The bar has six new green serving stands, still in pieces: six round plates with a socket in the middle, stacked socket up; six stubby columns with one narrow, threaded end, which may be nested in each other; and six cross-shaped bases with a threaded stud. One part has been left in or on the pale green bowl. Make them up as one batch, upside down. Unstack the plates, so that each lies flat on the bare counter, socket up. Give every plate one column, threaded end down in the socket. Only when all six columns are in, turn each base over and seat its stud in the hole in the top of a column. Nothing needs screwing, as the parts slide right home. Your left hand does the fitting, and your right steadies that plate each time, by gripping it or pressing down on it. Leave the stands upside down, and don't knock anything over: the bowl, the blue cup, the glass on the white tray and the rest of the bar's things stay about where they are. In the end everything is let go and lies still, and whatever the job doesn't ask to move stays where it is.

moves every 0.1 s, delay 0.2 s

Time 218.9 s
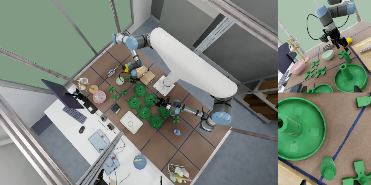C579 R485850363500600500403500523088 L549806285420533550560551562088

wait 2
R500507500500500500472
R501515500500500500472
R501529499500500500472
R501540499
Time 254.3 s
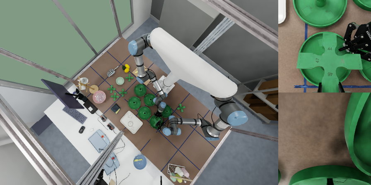C579 R568875218485579440597500476000 L571842197499600507568496574033

R500503502 L505514494510499511490
R500503502 L506516493513499513490
R500503502 L507518493514499514490
R500503502 L507520493515500515490
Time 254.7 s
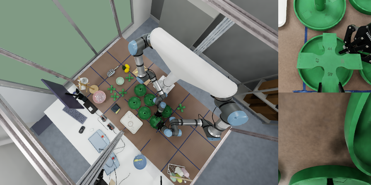C579 R568875218485579440597500476000 L571846196490598515568495573033

R500503502 L507519494512500513490
R500503502 L506517495510500511490
R500503502 L505514497507500507490
R500503502 L504511497504500504490
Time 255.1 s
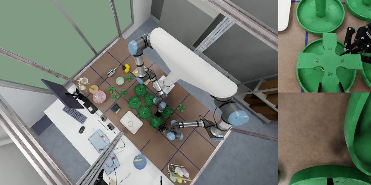C579 R568875218485579440597500476000 L572850195480595525568495573033

R500503502 L503507498
R500503502 L502504498
R500503502 L502503499
R500503502 L501502499
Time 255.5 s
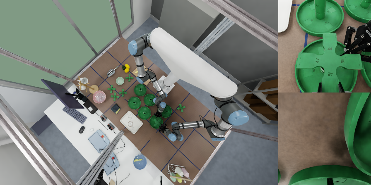C579 R568875218485579440597500476000 L573852195477593528569495572033

R500503502 L501501499
R500503502
R500503502
R500503502
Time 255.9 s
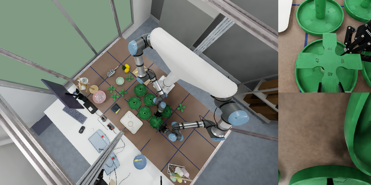C579 R568875218485579440597500476000 L573852194477593529569495573033

R500503503
R500503503
R500503503
R500503503
R500503503
R500503503 L500500500500500500520
R500503502 L500500500500500500520
R500503502 L502491499500500500520
R500503502 L503482497500500500520
R501495505 L517474505499496499540
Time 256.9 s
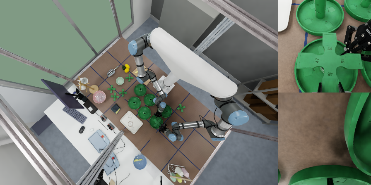C579 R568875218485579440597500476000 L574852194477593529568495573037

R501488507 L530468514499492497536
R502471514500496502500 L551475530498486495536
R504455518500493503500 L567483543497481493535
R501444531499476513500 L579491555496478492522
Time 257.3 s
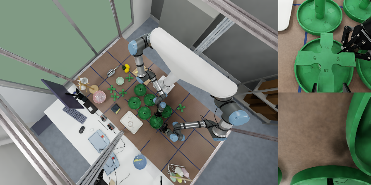C579 R568874219485579440597501476000 L579846195477594527565494576066

R498438542499459523500 L585495561496476491507
R494436552497444533540 L589497564496474490500
R492434559495434540540 L590498565496474490500
R491434563492429546540 L591498565496473490500
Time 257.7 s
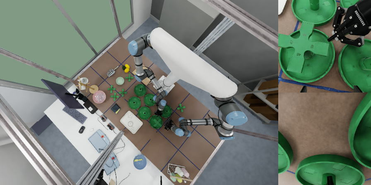C579 R568859228490576436598517506000 L601845210480596518547493588088

R490433565490427549540 L591498565495473490500
R490432567486427552540 L591498565495473490500
R489430568484427555540 L590498566495474490500
R489429570480427558540 L590498565496474490500
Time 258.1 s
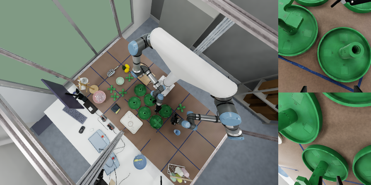C579 R565844243502571429568551552041 L624846225486598510524493597088

R489427571477427561540 L590498565496474491500
R488425572473428564536 L590499565496474491500
R488423574470428566520 L590499565496473491500
R488422576466430569509 L577513556496477492500
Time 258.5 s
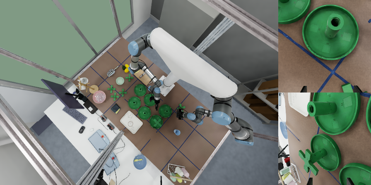C579 R563830257513563424508576564080 L647846240493600504502496600088

R487420577463431572507 L565526548497480493500
R488423574461435571500 L544532534498487496500
R489425570459438570500 L528535522499492497500
R495442549465449558500 L516527513500495499500
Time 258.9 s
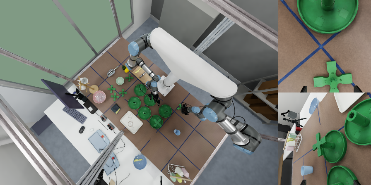C579 R560816271523554419447577537088 L663851252499600500485500599088

R501458529470460547500 L507518508
R503472516478472533500 L503510505
R504484507486483520500 L500505504
R503491503493492510500 L500502503
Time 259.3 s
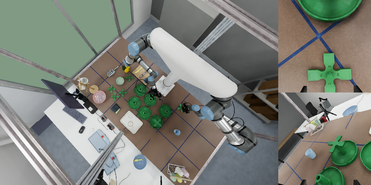C579 R559806279531546417416554499088 L666856253500600500482500598088

R501495501496496505500 L499501503
R501496500498498502500 L499500503
R501497500 L499500502
R501498500
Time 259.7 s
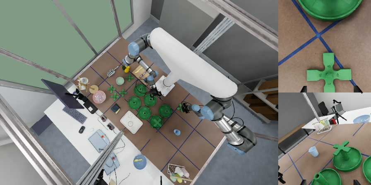C579 R560804280533544417412546489088 L666857254500600500481500598088

hold
hold
hold
hold
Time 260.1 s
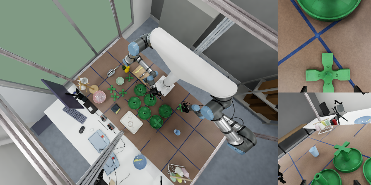C579 R560804280534544417412546488088 L666857254500600500481499598088

L501507500500500499460
L502515500500499499460
L504528500499499499460
L505539500499498500490
L504542500499498500473
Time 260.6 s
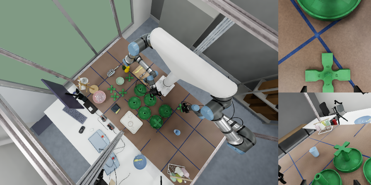C579 R560804280534544417412546488088 L666860255500600500481500598066

L503542500500498500487
L501534500
L500526499
L500517499
